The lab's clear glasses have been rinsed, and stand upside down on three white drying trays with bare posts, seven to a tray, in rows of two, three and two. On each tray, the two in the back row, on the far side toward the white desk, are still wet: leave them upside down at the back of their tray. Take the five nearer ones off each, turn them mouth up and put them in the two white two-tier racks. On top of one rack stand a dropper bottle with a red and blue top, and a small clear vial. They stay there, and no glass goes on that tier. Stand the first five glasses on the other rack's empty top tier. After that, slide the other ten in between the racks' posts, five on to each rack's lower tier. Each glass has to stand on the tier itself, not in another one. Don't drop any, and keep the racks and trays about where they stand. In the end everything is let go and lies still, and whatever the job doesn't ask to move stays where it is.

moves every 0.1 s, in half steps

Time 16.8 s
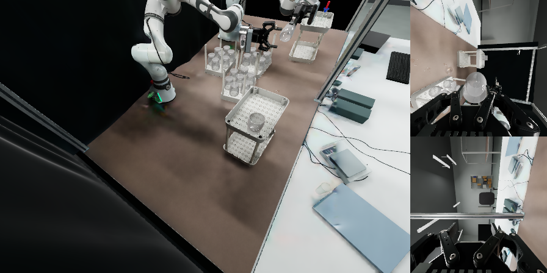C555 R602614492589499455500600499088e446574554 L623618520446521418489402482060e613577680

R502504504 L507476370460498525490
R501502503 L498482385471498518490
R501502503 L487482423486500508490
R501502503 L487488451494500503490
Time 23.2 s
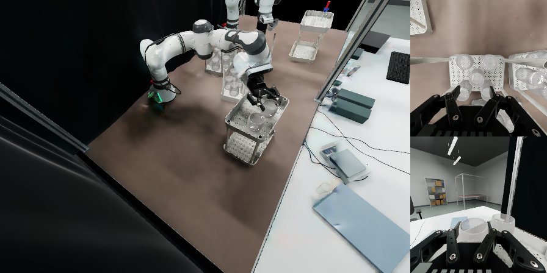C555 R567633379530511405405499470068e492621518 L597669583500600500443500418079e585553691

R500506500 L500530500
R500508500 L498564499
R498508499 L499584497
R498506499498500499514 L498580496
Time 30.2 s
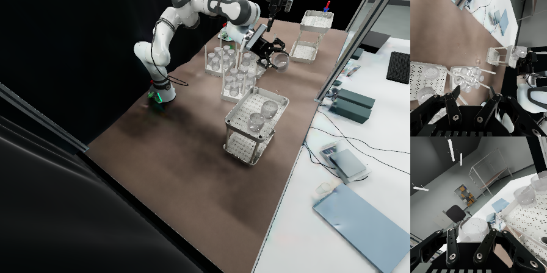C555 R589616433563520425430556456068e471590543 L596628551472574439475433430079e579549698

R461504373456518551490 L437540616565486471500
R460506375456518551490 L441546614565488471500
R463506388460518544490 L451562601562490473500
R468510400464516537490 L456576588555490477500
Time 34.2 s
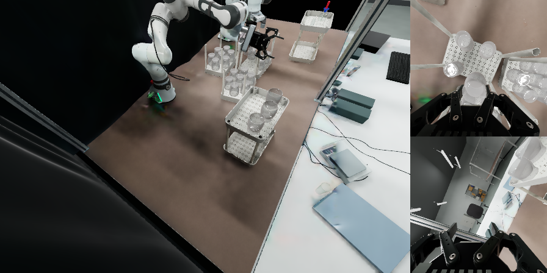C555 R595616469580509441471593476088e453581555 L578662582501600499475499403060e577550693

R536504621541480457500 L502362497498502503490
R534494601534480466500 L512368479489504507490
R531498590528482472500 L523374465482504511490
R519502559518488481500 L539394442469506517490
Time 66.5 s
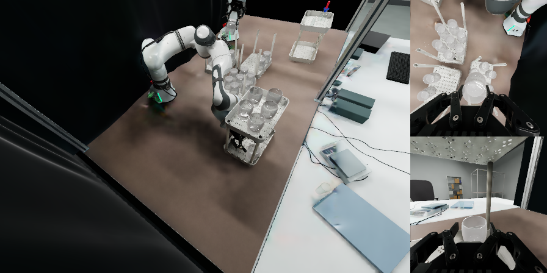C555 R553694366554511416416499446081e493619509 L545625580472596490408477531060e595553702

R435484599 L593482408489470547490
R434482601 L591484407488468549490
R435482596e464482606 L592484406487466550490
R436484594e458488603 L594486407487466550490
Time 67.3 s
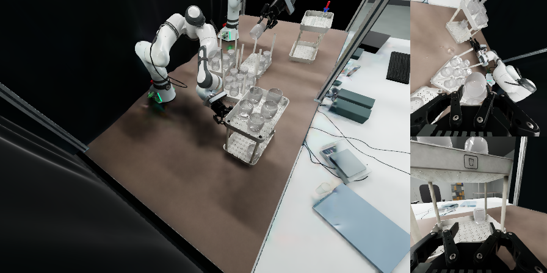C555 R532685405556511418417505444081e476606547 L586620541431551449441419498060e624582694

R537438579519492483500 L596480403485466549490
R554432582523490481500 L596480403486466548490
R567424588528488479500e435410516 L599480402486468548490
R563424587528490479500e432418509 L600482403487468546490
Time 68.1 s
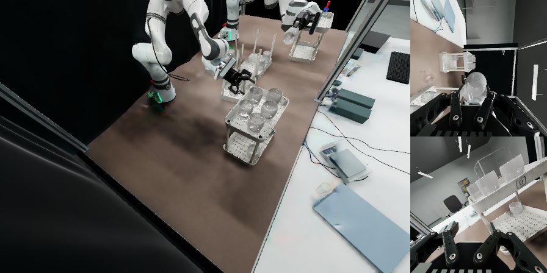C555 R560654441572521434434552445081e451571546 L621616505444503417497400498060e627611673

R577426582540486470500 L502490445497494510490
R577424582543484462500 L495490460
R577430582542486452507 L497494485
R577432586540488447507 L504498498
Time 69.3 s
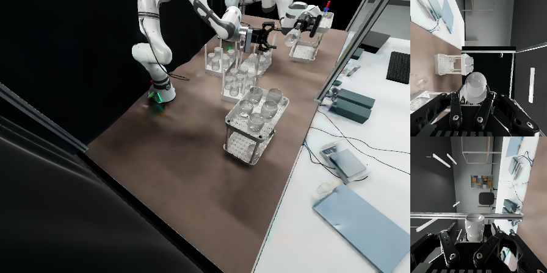C555 R602615492589500455500600498088e444558533 L621615498446501416500400499060e622614666

R508498509e505510515
R504500505
hold
hold
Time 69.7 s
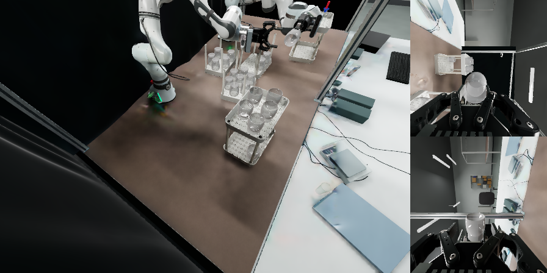C555 R602614492589500455500600499088e445559534 L621615498446501416500400499060e622614666

hold
hold
R512500495
R528500488
R554500476
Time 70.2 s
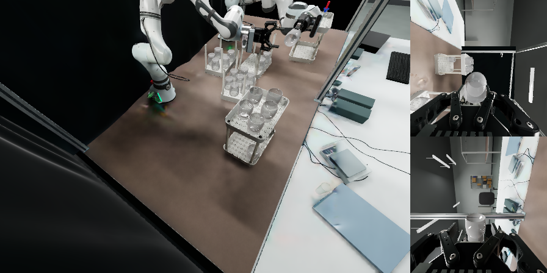C555 R606614491589500455500600500088e448561534 L621615498446501416500400499060e622614666

R571500470
R563500474
R545500482
R519500495500498500460
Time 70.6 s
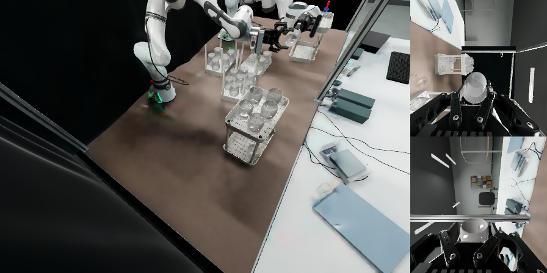C555 R616614486589500455500600500087e457567534 L621615498446501416500400499060e622614666

R507500500500500500460
R502502501500500500460
R502502501500500500460
R502500501500500500460
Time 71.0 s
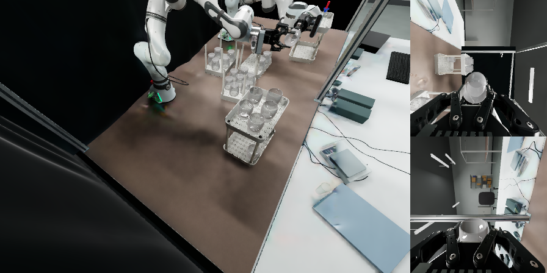C555 R617614486589500455500600500068e458567534 L621615498446501416500400499060e622614666

R503500499500500500460
R503500499500500500460 L500500500500500500520
R502498501 L501500503500500500520
R487498499 L505500515500500500520
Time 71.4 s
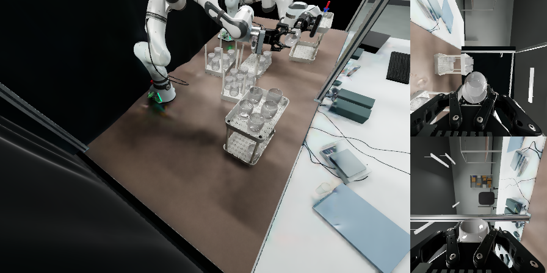C555 R617614486589500455500600500068e457567534 L621615499446500416500400499071e623613667

R473498498 L514502527500500500513
R438502487497508505490e454476512 L513508556499500497500
R415504478494514510490e439470518 L502512575501500494500
R395514457490526522490 L463522592504502489500e551458599
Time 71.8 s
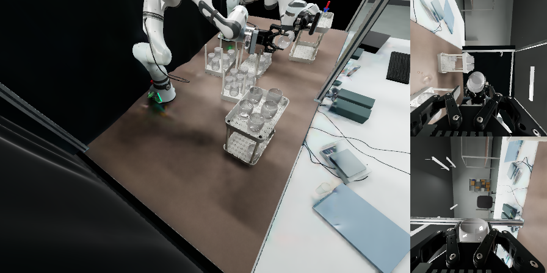C555 R605616482586504449493600496068e450563537 L622616510445502416497400499080e630611678

R389522440487534530490 L434528598505502484500e541452600
R385526424486532536490 L410536598506504478500
R385528431485522538490 L408538602503506474500
R386534434486510540490e445482507 L410536607505510468500
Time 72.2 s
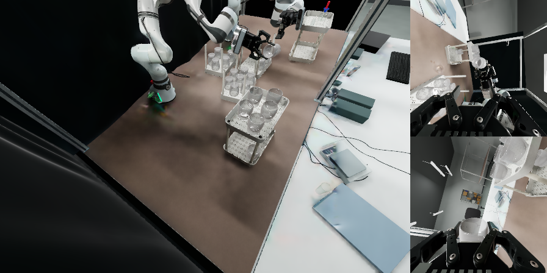C555 R582622468572517433467594488068e439559540 L603623530442514420480402498080e635601696

R388538430486502543490e451488509 L411534608504512465500
R393544433480492546490 L406532605508514458500
R398550433475484548490 L407528601507516453500
R407568434468480546490 L407528601508520447500
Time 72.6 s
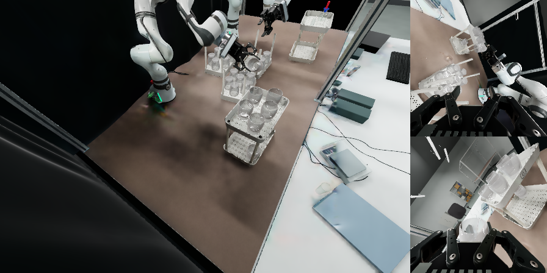C555 R561632454568530433438573470068e433557540 L583628551440535428450413500080e630584710

R415576435462476545490e497484473 L407526601510520443500
R431588436455476538490e516492477 L409528600512522440500
R439594439451476532490 L405528600513522438500
R448606442452480523490 L408530599515524442500
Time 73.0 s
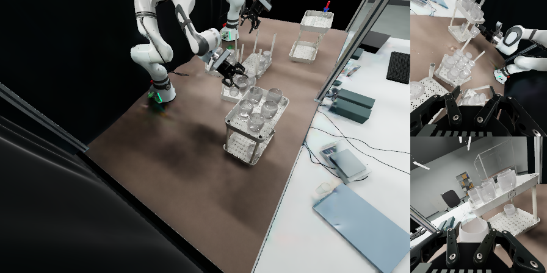C555 R546650440570527435430538440068e437557536 L561634571450564441418443508080e610561718

R452610440453482521490 L412532599517526443500
R459610439456488516490e612570526 L415532598521528448500
R463610444462492513490e630616559 L413532597525530450500
R471602455469496510490 L413534597528532452500
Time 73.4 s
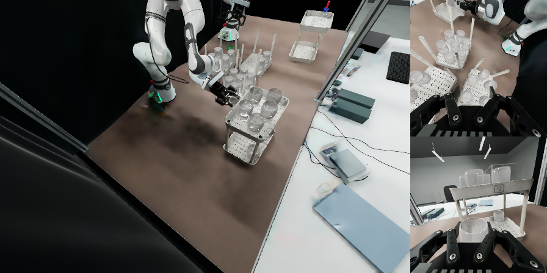C555 R537672427573516433432509428068e457569538 L541641592468587463406475524080e590549724

R476588465476498505490 L414536596532532454500
R487548474485500503490 L418536589535532456500
R490528478490500501490e532556512 L420536585536532458500
R497508494e511534518 L438546563529524466500
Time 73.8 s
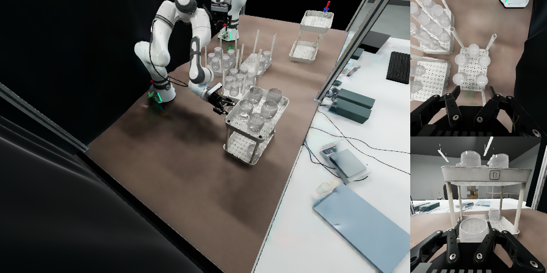C555 R534683422573511432432499427068e469585543 L523649611492599491410496544080e579546719

R500502504 L453556545523518476500
R500498504 L482578519512508488500e461496452
R497494498 L491590508506502497500e464498454
R497496498 L501574498
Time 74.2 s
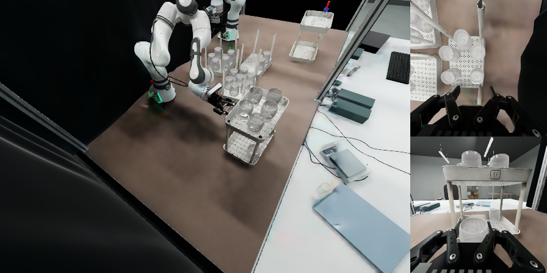C555 R534683422573511432432500427068e469588545 L519665616500600500413500549080e570545710

L504552498
L499514495
L501504498
hold
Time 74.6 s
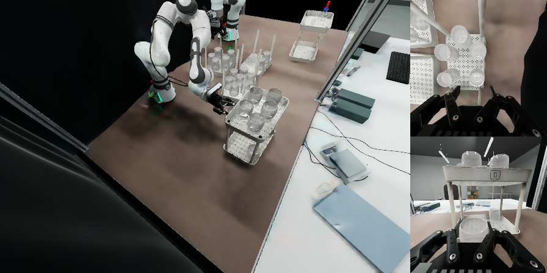C555 R534683422573511432432499427068e469588545 L519669616500600500413500549080e567545708

hold
hold
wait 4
R512500488 L500516500
R523500476 L500530500
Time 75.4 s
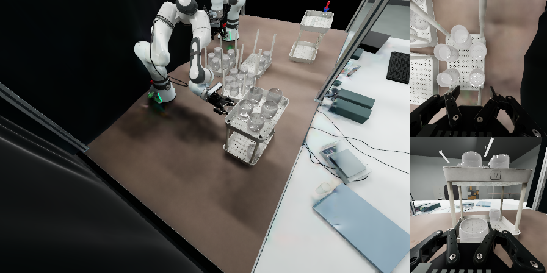C555 R535682422573510433432500426068e470588544 L519670616500600500413500549080e566545707

R547502451 L500564500
R561504436 L498584499
R572504428e550546462 L499580497
R572506433e546550464 L499562497
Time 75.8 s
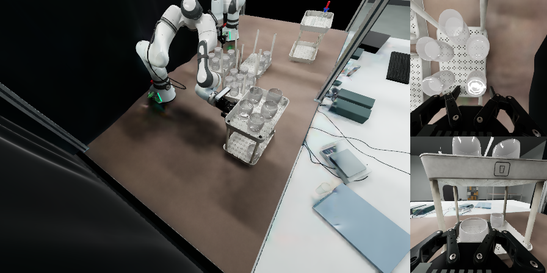C555 R547682409573510432432500427068e478593536 L519685616500600500413500549080e555546701

R570514439 L499538497
R565518441 L500532500
R561524436 L500518500500500500460
R561528439e538556450 L499506502500500500460
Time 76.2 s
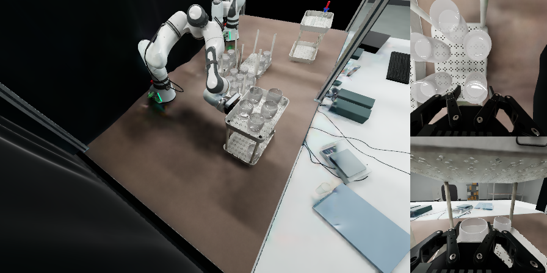C555 R560684397573510432432500427068e486602527 L519690616500600500413500549071e549547699

R563532444e534566457 L500500500500500500460
R563532447 L502500501500500500460
R557528445 L502486501500500500460
R552524442 L502472501500500500460
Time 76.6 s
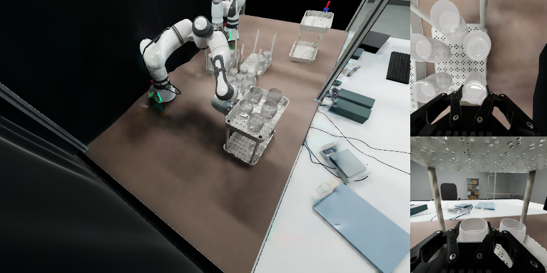C555 R572690386573510433433500426068e491613518 L519689616500600500413500549060e552547700

R533528464e514544464 L502430501500500500460
R516532484e507546488 L503400499
R503522502 L504370500
R502506501 L506362501
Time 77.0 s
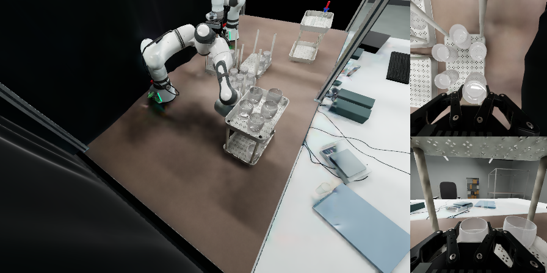C555 R575695384573511433433499426068e493620514 L519668616499600500413499549060e569545708

R499496495500502500514 L505360499e596510538
R499502495500502500513 L508360493500498500490e584514526
R491498508500502500513 L525368477499492506490
R481488517500502500508 L540374463497488512490
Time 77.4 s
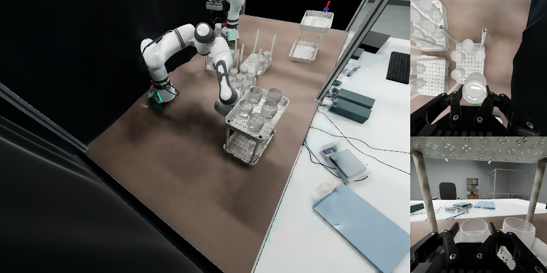C555 R574693384573510432432499427081e492619516 L522640612495600498411496546060e585547714

R453478542 L560400440495484520490
R434472561e475480587 L570420427493482528490
R417482579e465490604 L586452411491476536490e549520496
R416490585 L589468406491474539490e551522488
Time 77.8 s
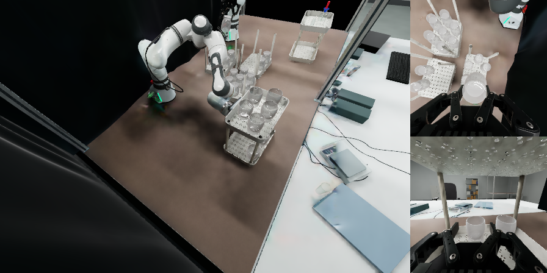C555 R562689396573511432432499427081e487614531 L538625596474596490408479532060e593550716

R410496582 L587484403490474541490
R410492575 L587486398489472542490
R422488575503500499500e444482581 L585486397488470544490
R432488576505500499500e439484578 L589488399489470547490
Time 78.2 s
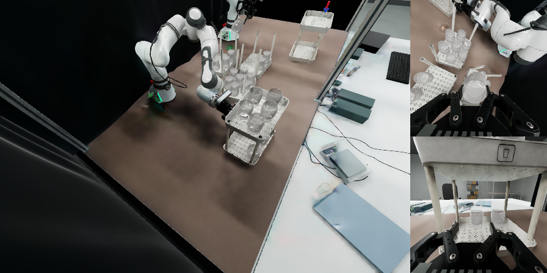C555 R545687412573511432432500427081e477609547 L558623576450583475413452514060e603556711

R463472571512500495500 L588486396487470546490
R491458564517502494500 L588486396487470546490
R531432558528504491500 L591484396487470546490
R553420561538504490500 L593484397487470546490
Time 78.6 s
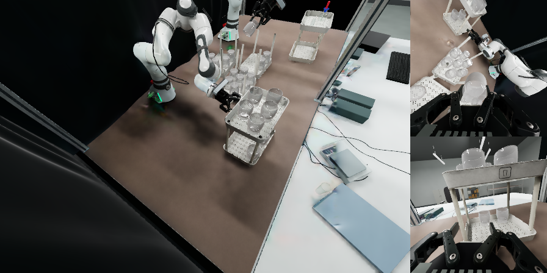C555 R546676426573516434432517429081e465595553 L577621555434560455433426501060e617569703

R567412572544502484500 L594482395487470546490
R567412576544502480500 L591482396488470544490
R566414578545500475500 L591480396488470544490
R568416579544500472500e440402437 L595480396488470544490
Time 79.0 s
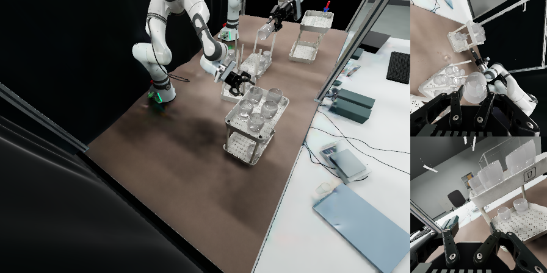C555 R561657442577524441438551440081e453571545 L597619534431533435461408495060e628587693

R569414577545500466500e444412430 L595480396489470542490
R568416574545502462500 L595480396488472540490
R568420581546502457507 L589478399491474536490
R572422591549502452507 L589480404489476535490
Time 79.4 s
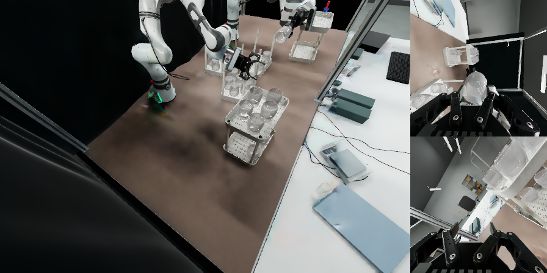C555 R576639458583519448459584465085e444558534 L616617513440509421489401497060e629604680

R572426591546504448506 L561482415492482525490
R572430586544504449500 L531482423494488518490e459530427
R574442596534498457500 L499482442498494508490
R577446603525492466500 L492484458
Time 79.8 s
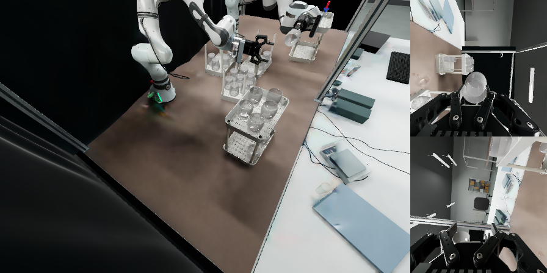C555 R591624478587504451491599492088e442557533 L621616499446501416500400499060e623611668

R566450585514492480500 L497492485
R559450574509494489500 L505494499
R539466548506498497500 L507492504
R527478530505500499500 L502492504
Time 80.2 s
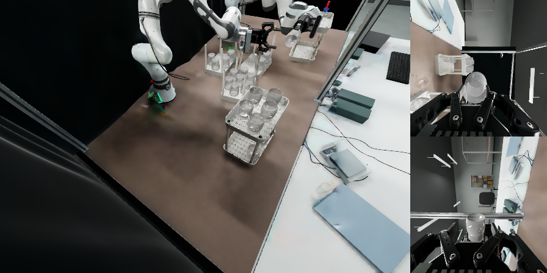C555 R601615492589499455500600499088e444559535 L621616498446501416500400499060e621611666

R510496506 L499492502
R504500505 L501492503
R502506501 L502494501
R502504501
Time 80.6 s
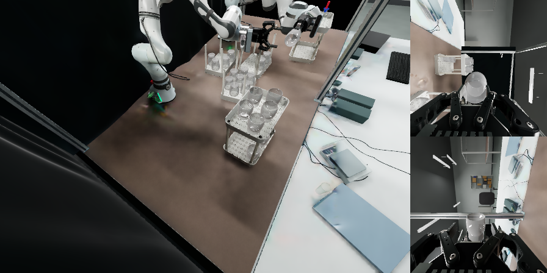C555 R602614492589499455500600499088e444559535 L621615498446501416500400499060e622611666

hold
hold
hold
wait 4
R513500494
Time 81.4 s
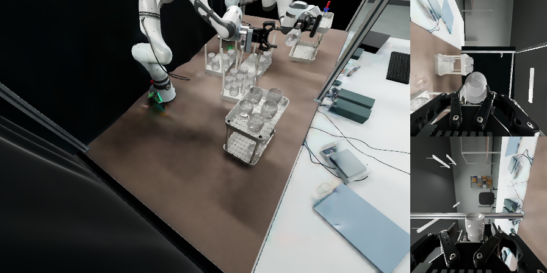C555 R602614492589500455500600499088e446560535 L621615498446501416500400499060e622611666

R529500487
R556498475
R573498471
R563498474
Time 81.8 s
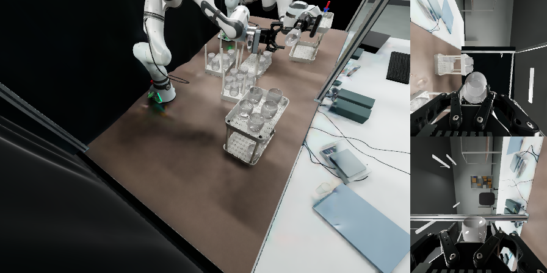C555 R613614487589500454500600499088e454565535 L621615498446500416500400499060e622611666

R545500482
R518498497502498501460
R507498500500498500460
R500498500500500500460
